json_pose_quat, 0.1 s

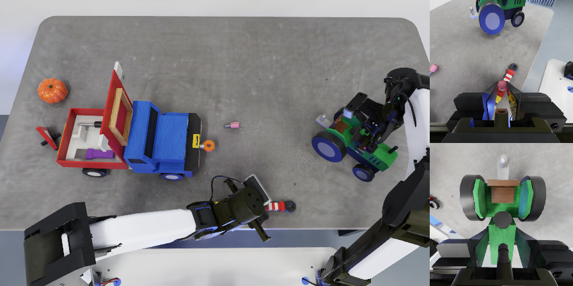R 330 -404 110, -1 1 -100, 71 -71 -1, 46. L 181 -130 75, 34 -60 -72, -87 -49 0, 18. Camera 9 -5 835, 41 -1 -91, -1 -100 1
{"right": {"position": [0.330, -0.404, 0.110], "rotation": [0.007, -0.924, -0.383, 0.001], "gripper": 0.046}, "left": {"position": [0.181, -0.130, 0.075], "rotation": [0.188, 0.801, -0.467, 0.324], "gripper": 0.018}}

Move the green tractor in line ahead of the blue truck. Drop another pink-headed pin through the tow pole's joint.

{"right": {"position": [0.326, -0.388, 0.107], "rotation": [0.018, -0.884, -0.466, 0.009], "gripper": 0.000}, "left": {"rotation": [0.187, 0.801, -0.467, 0.324], "gripper": 0.000}}
